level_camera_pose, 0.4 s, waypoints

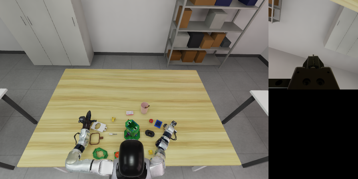R 352 1097 484, 34 86 38, -74 -1 67, 84. L -312 851 497, -1 -10 100, -94 33 2, 0. Camera 1116, 2 76 65, 100 -3 0
R588774371534586538426499567084 L422713374499490600406533502000

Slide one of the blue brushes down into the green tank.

R589776372534586538426500567044
